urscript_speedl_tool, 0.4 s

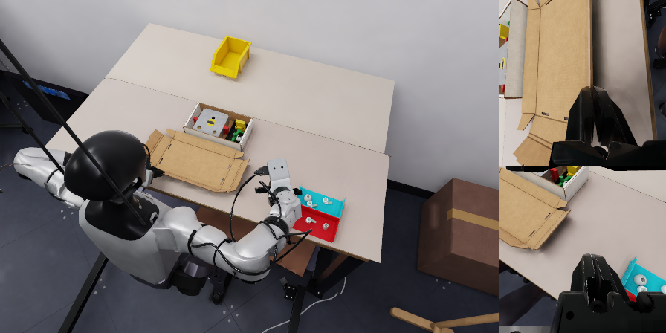R 63 800 412, -15 70 70, 98 0 20, 0. L -294 907 505, 72 65 26, -28 61 -74, 3. Camera 937, 0 86 50, 100 0 0

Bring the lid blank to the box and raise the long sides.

speedl(in_tool([0.000, 0.000, 0.000, 0.00, 0.00, 0.00]), a=5) # right
rq_move(255) # right
speedl(in_tool([0.010, -0.025, -0.011, -0.17, 0.00, -0.12]), a=5) # left
rq_move(255) # left
